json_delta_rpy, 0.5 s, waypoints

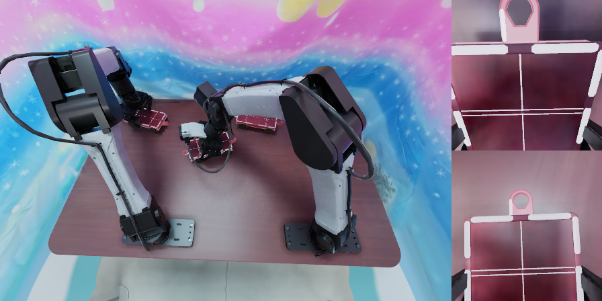R 267 132 31, -16 46 -87, 96 29 -2, 74. L 403 377 33, 0 0 -100, 96 -26 0, 74. Camera -47 30 575, 50 3 -87, 3 -100 -1

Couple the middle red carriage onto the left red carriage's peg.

{"right": {"position": {"x": 15.6, "y": 1.6, "z": 45.9}, "rotation": {"roll": 0.3, "pitch": -0.2, "yaw": -6.2}, "grip": 0.63}, "left": {"position": {"x": -25.3, "y": -18.9, "z": 34.8}, "rotation": {"roll": 0.1, "pitch": 0.2, "yaw": 3.4}, "grip": 0.63}}
